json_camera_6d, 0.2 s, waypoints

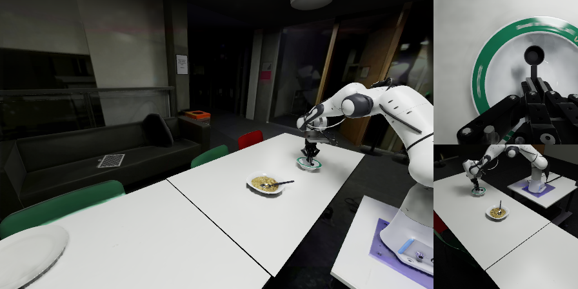R 665 117 1232, 1 99 11, -100 1 1, 6. Camera 609, 3 -93 -38
{"arm": {"position": [0.665, 0.117, 1.232], "rotation": [-0.010, 0.111, -0.994, -1.000, 0.013, 0.012], "gripper": 0.006}}

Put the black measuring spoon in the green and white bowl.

{"arm": {"position": [0.656, 0.137, 1.243], "rotation": [-0.011, 0.115, -0.993, -1.000, -0.026, 0.008], "gripper": 0.000}}
